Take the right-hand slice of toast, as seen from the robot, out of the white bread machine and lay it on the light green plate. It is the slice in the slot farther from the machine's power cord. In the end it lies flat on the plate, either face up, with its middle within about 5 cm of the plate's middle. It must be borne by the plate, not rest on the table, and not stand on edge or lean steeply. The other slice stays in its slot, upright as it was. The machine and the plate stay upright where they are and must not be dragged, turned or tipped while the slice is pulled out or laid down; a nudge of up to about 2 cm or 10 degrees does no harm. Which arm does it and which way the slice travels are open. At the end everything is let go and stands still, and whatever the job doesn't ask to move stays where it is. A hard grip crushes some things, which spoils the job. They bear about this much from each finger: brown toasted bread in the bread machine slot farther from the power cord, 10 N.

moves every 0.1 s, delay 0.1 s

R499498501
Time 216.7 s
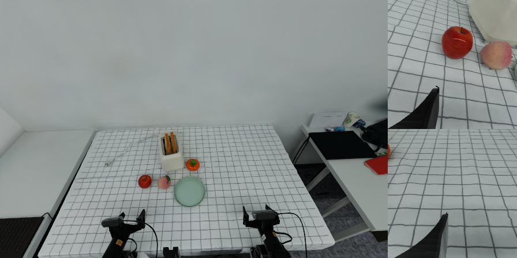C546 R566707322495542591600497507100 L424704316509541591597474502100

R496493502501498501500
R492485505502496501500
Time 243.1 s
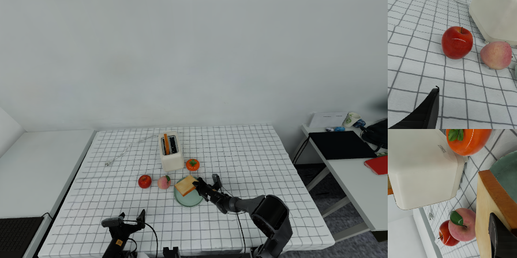C546 R494714356440548564528588461009 L424704316509541591597474502100

R501503500
hold
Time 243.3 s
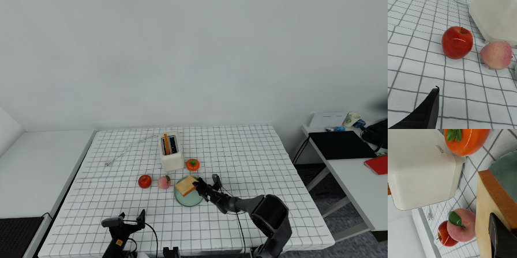C546 R494715356440548564528587460009 L424704316509541591597474502100

hold
hold
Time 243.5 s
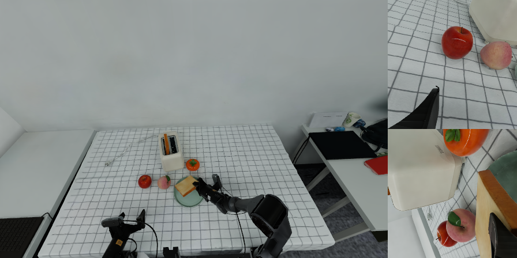C546 R494715356440548564528587460009 L424704316509541591597474502100

hold
hold
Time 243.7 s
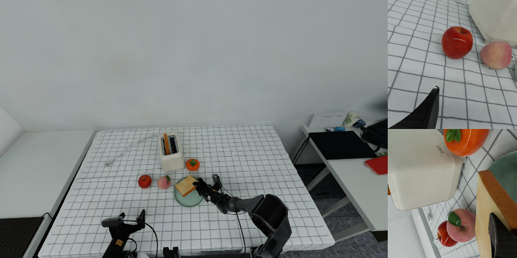C546 R494715356440548564528587461009 L424704316509541591597474502100

R500503500
R500507500
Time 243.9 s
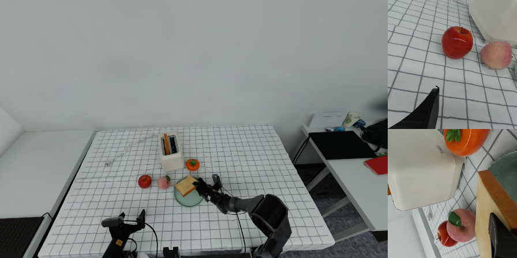C546 R494715356440548564528588461009 L424704316509541591597474502100

R500510500
R500512500
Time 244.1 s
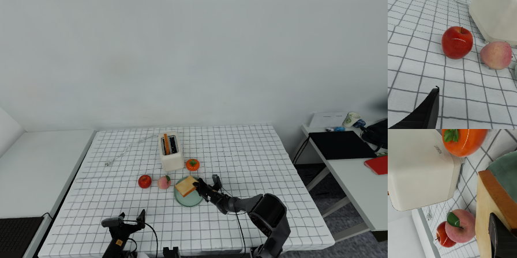C546 R494717356440548564528587461009 L424704316509541591597474502100

R500511500
R499509500
